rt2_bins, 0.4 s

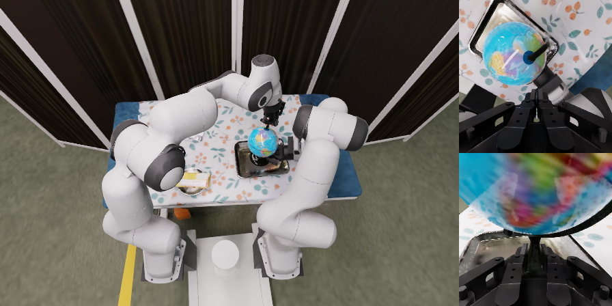R 418 -207 43, 13 96 -24, 99 -13 0, 17. L 427 -235 305, -7 -24 -97, 68 -72 14, 2. Camera -188 -35 1235, 46 -1 -89, -3 -100 -1

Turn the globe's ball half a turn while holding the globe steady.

0 128 128 128 128 128 128 255 126 119 94 127 127 122 254
